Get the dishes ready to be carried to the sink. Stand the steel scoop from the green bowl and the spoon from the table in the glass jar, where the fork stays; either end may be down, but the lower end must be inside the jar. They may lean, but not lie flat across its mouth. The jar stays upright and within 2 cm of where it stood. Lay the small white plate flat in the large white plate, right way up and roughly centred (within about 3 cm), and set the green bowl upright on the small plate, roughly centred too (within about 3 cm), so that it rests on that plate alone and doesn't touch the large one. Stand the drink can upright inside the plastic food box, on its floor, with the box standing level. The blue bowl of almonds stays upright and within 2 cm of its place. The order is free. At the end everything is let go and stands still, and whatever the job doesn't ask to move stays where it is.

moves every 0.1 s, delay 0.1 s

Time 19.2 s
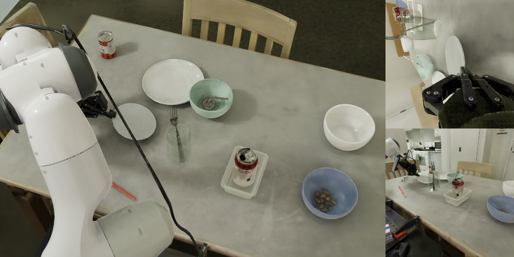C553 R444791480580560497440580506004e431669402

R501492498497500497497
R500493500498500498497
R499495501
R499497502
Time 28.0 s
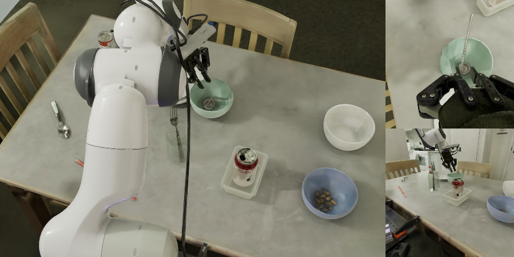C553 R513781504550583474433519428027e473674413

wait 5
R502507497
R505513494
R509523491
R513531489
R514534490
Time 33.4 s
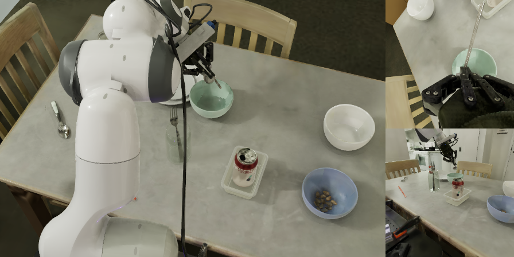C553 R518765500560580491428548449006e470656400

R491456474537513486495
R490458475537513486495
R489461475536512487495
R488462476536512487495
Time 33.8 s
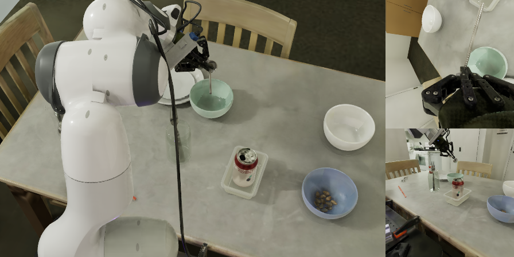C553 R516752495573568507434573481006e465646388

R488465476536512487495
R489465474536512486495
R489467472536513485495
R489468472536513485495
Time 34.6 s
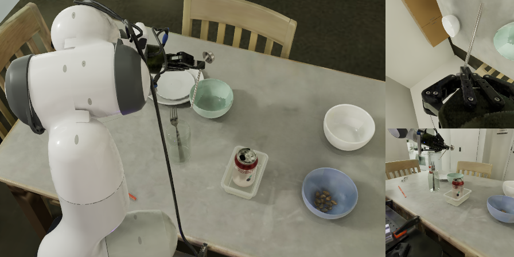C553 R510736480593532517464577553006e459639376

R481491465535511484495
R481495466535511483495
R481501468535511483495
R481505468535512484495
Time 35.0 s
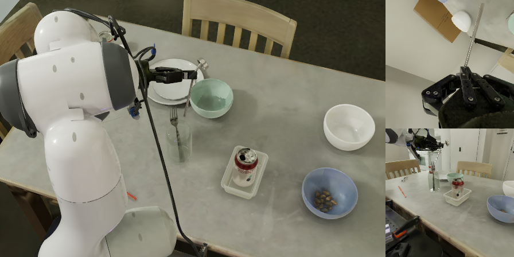C553 R505733468599511511485557581006e454640378

R481509468535513484495
R480511470535513484495
R482511476531512486495
R483512481528511487495
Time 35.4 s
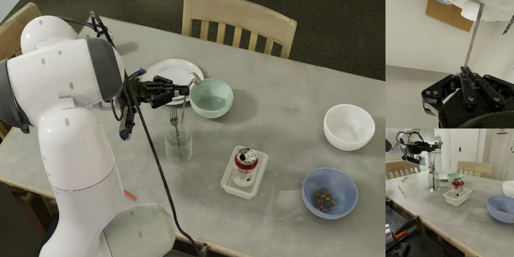C553 R500735456600494498504527596006e448645384

R487509488521508490495
R490507493516506493495
R493504499510503496495
R495502502506502497495
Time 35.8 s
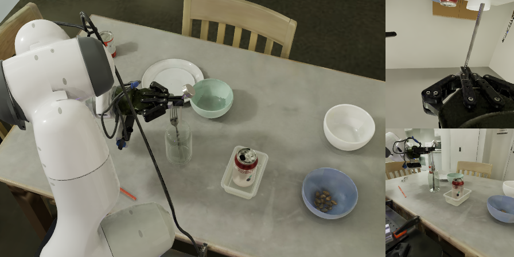C553 R497737450598486488513507599006e443651391

R496500504504501498495
R497500504
R497501503
R497501503
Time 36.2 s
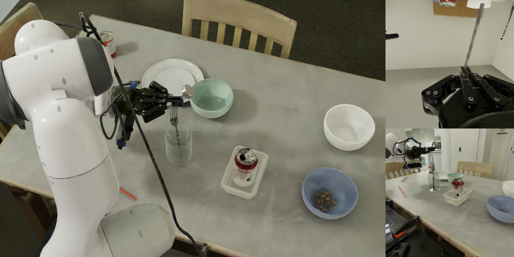C553 R496737450598485486515503599006e442652392

R498501503
R498501502
R499501501
hold
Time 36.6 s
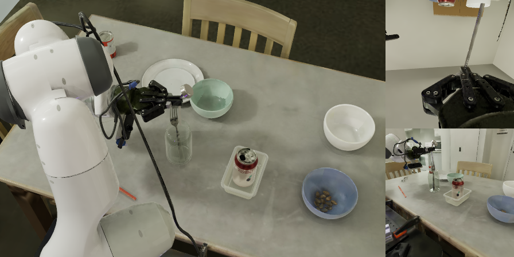C553 R496737451598484486515502599006e442653392

hold
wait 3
R499506500
R498512500
R497521501
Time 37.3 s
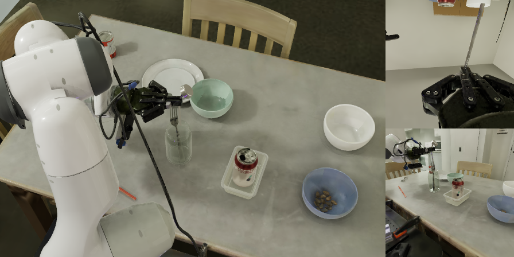C553 R496738451598484485515502599006e441654393

R496529502
R495535503
R495540504
R495543505
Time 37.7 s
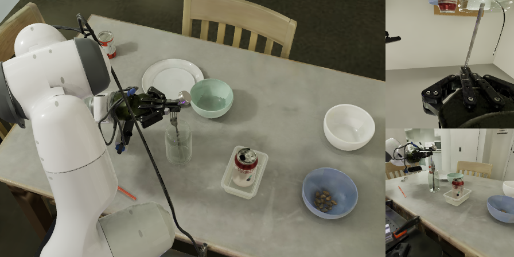C553 R495744450597483485515502599006e440658396

R495545506e482529517
R495546507e481531516
R495545508
R496539508
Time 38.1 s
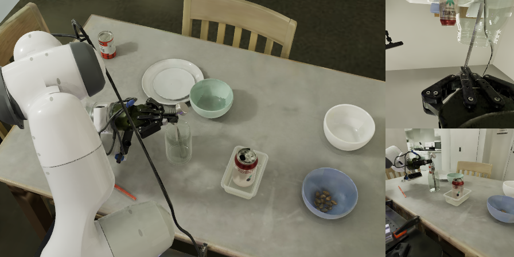C553 R493756450597483485515502599006e436665401

R498533507
R501522506
R502514506e492508501
R503508505e494503498
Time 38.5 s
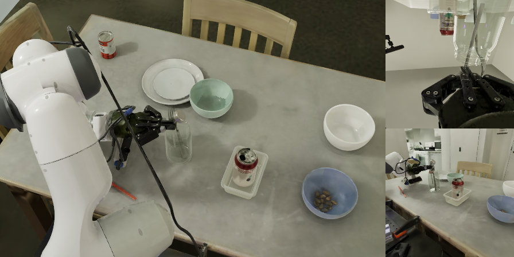C553 R491764451597482486515502599006e432672404

R503505504
R503504504500499503514
R503505503499499503512
R503504502499500503511
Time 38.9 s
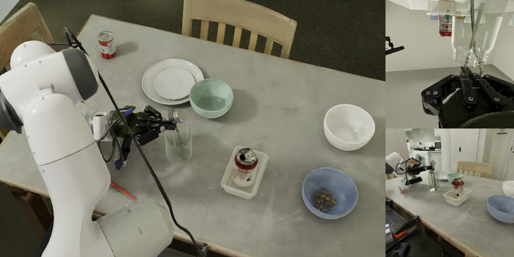C553 R491764451597483485515501599011e431673404

R502502501
hold
hold
hold
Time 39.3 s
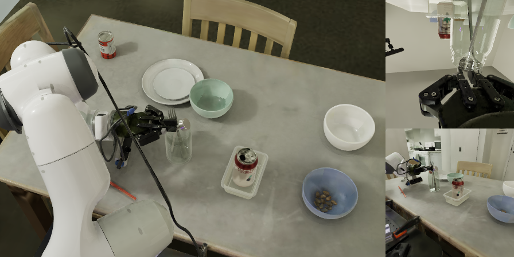C553 R492765452598485485515502599018e431673404

hold
hold
hold
hold
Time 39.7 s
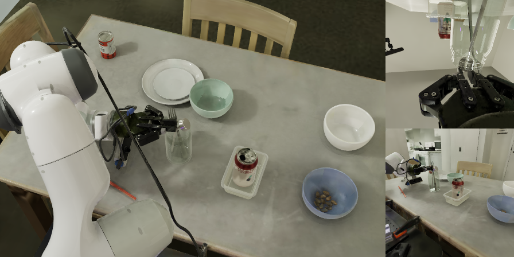C553 R492765452598485486515503599018e431673404

R501498499
hold
Re497499497
Re497499498
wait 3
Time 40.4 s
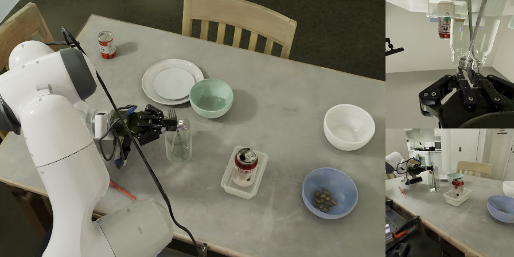C553 R492765452598485485515502599018e430672404

hold
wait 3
R492499502
R485498503
R467494509498497503500
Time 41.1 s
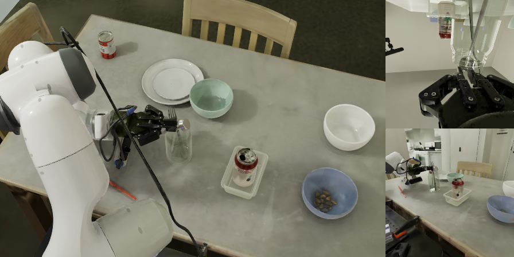C553 R491765452598485486515503599018e430672403

R452490516495495507500
R450487525490491515500e496473477
R456484531486488521500e508459472
R475486537484485526506
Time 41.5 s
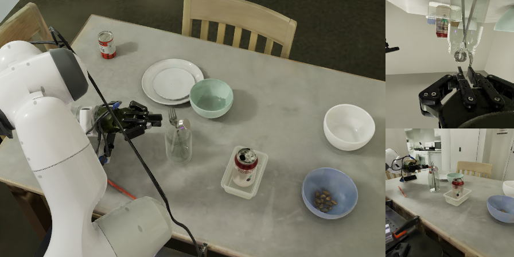C553 R479764457600493493508510599018e428668399

R493487540482484528506
R508490543482482528506
R517493544481482528500
R521495544482482527500
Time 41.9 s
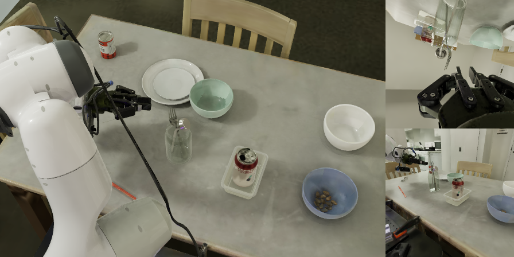C553 R474761470597522507487526596025e435655391

R521497545482481527500
R521498545482481527504
R522499545482481526500
R523501544482481526507
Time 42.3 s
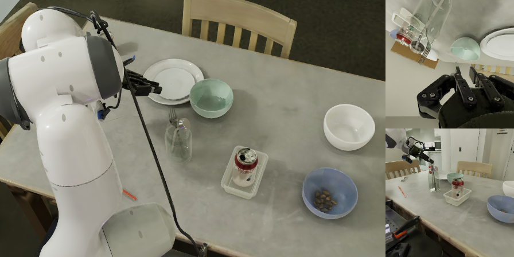C553 R480761484583553517461535585028e449646386

R523504542482482526500
R523508541482482526500
R524511541482482525500
R524518536481482525500
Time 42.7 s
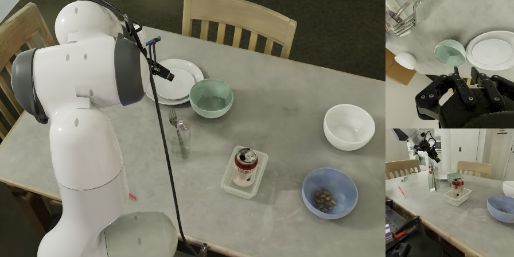C553 R487761495560578519435533569033e459644385

R524525534481482526500
R525537526481482526500
R526547520481482527500
R524550514483484524500
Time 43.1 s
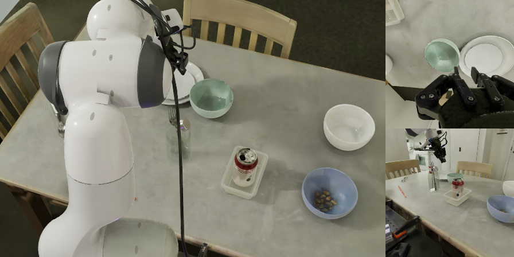C553 R494764501533594512416524550033e469647389

R522549509484486522500
R514540506486490517500
R507531506489493513500
R501521506492496509500
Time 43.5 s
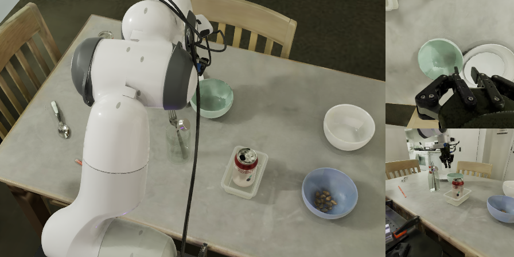C553 R502775502513599503407511535033e478653396

R498515504494498506500
R497511503495499504500
R498510501495500503500
R499510500495501502500
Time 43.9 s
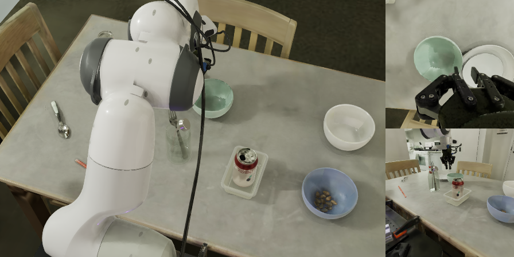C553 R502777504509600501405508531033e481656398

R501511499496501502500
R501510500497501502500
R502508501
R501504501
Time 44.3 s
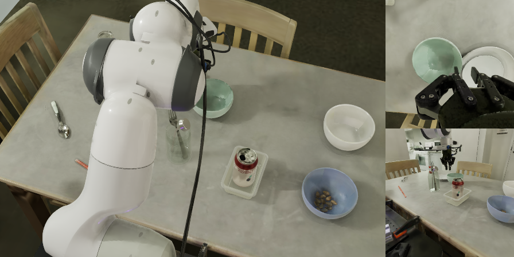C553 R501779503508600498405508531033e482658399

hold
R499498500
R499497499
R499497498
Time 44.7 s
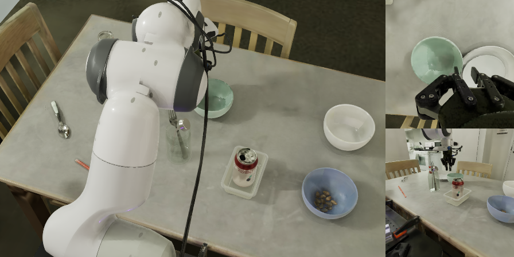C553 R502780504507600498405507532033e483659400

R500498498
R500498498
R500498498
R500498497
R500498497
R501505498
R501512497
R502521497
R503529498
R504533501
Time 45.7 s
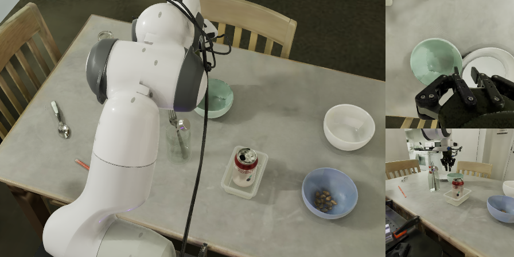C553 R501782503507600496405507531033e483660401

R505535504
R505531505
R506526506
R506517507502500498500
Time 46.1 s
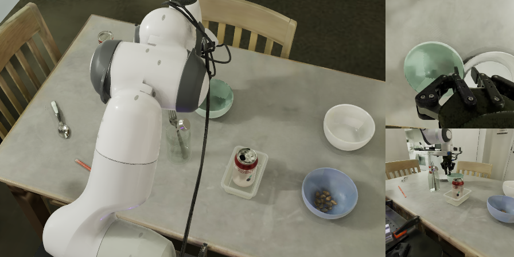C553 R501789502505600495405507532033e484662403

R506511507503500498500
R505507508503500498468
R505506509503500498468
R505506508503500498471
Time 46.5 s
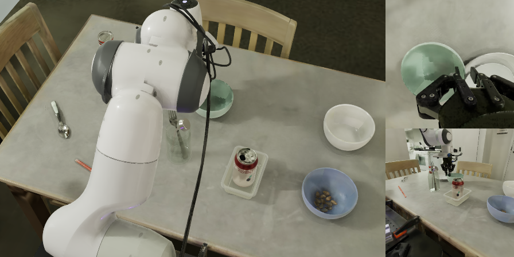C553 R501791502505600495405506532025e484663403

R505506508503500498481
R505506506502500498490
R503505504501500498494
R503495503500500499494
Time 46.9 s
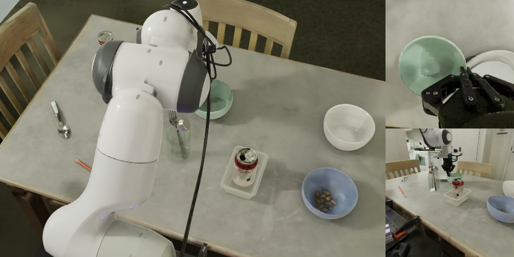C553 R502792503506600497405507531007e484664404

R502485502500500499494
R501475501
R500466500
R499469496
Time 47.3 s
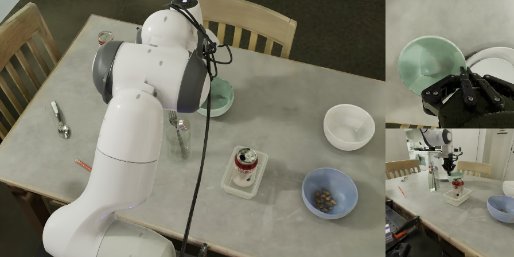C553 R503790505507600499405507531007e484664404

R498474493
R496481490
R495487490497500501494
R495489489497500501494
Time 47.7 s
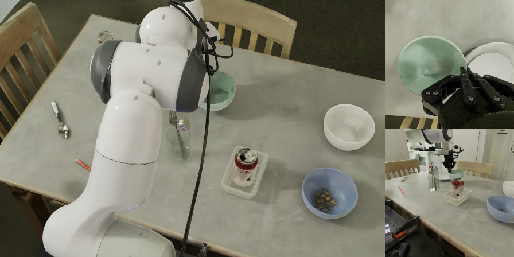C553 R504786506508600500405508532007e484662402

R495489489497500501494
R496489491
R497491493
R498495494
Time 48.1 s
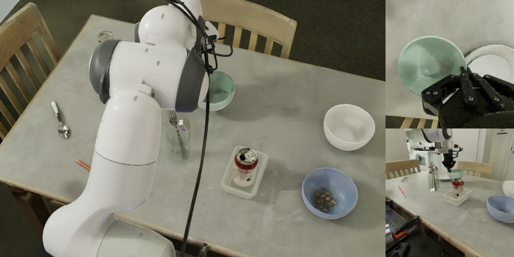C553 R503784505508600498405508531007e483661402

R499499496
R499502497
R499503499
R499502501
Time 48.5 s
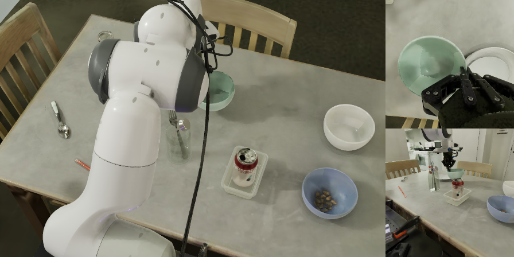C553 R503782503508600497405508531007e483660401

R499501503
R499500504
R500500503
R500500503
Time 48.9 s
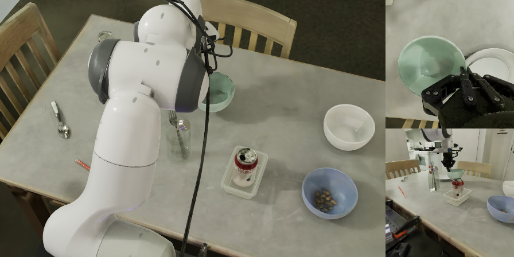C553 R503783503507600497405508532007e483660401

R500500503
R501500503
R501500503
R494498506501497500494
R488496509500494500494
R472491517500485500494
R458488523500478500494
R447490528499473499494
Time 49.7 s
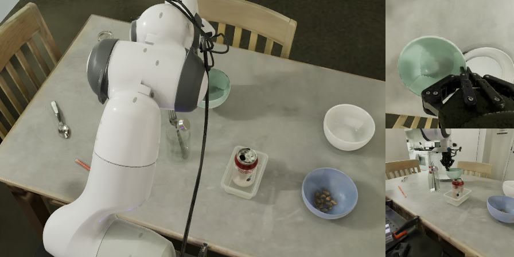C553 R498781506506600499403506524007e482660401

R442493530498470498494
R447501529498472497494
R454508528498474497494
R470513523498480497494
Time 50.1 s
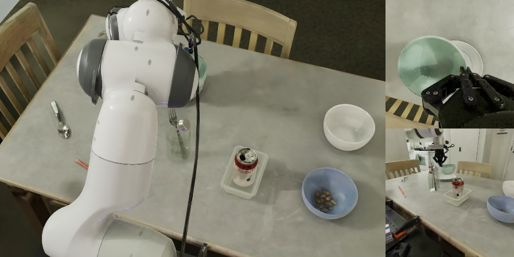C553 R479777514505600503400505496007e478661403

R483514518497486497494
R496516512497492497494
R503517508497495497494
R505520506498497497494
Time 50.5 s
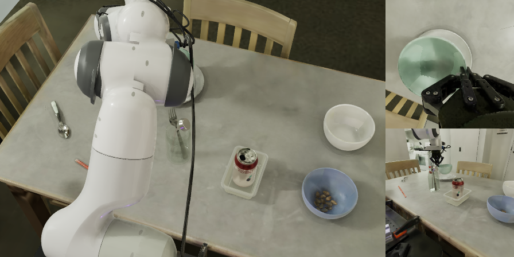C553 R471779518505600503402505482007e476665406

R505523504498498497494
R504523504498499497494
R504523505
R504521506
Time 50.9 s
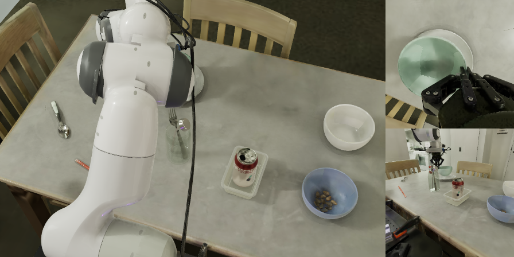C553 R471783517505600501402505481007e477667408

R504519507
R504517508
R504516508
R504515508
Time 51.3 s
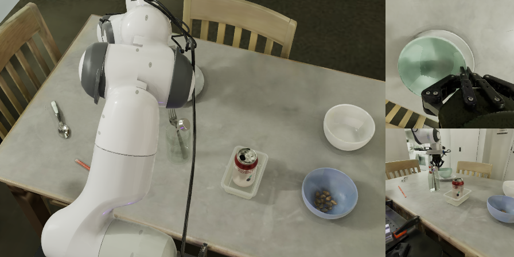C553 R471787517505600500402505480007e477669409

R504514508
R504512508501500497494
R505510507501500497494
R505509507501500497494
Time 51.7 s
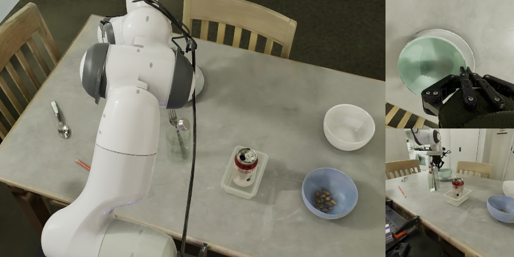C553 R471789517505600500402505480007e477670410

R505508507501500497494
R505508507501500497520
R505507506501500497520e493507505
R504507506501500497519e493506505
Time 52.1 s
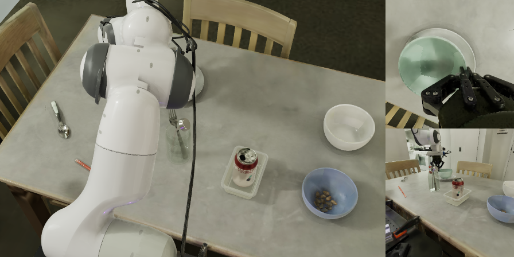C553 R472789518505600501402505480013e477670410

R501506504500500498509
R498504502
hold
hold
